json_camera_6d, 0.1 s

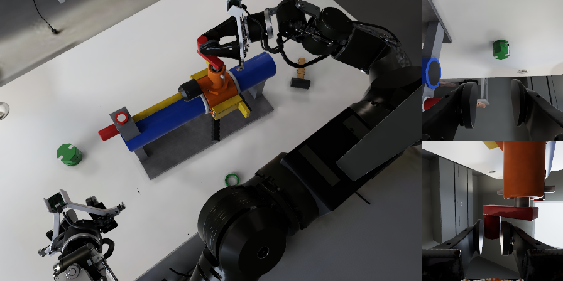R -16 -220 678, -97 12 21, 3 93 -37, 26. L -267 142 622, -37 -30 88, -85 48 -20, 38. Camera 852, 0 -37 -93
{"right": {"position": [-0.016, -0.220, 0.678], "rotation": [0.243, 0.353, 0.904, 0.034, 0.928, -0.371], "gripper": 0.026}, "left": {"position": [-0.267, 0.142, 0.622], "rotation": [0.368, 0.822, 0.434, -0.853, 0.485, -0.196], "gripper": 0.038}}

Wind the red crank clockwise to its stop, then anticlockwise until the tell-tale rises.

{"right": {"position": [-0.010, -0.222, 0.681], "rotation": [0.245, 0.367, 0.897, 0.033, 0.922, -0.386], "gripper": 0.012}, "left": {"position": [-0.267, 0.141, 0.622], "rotation": [0.366, 0.823, 0.434, -0.853, 0.483, -0.196], "gripper": 0.039}}
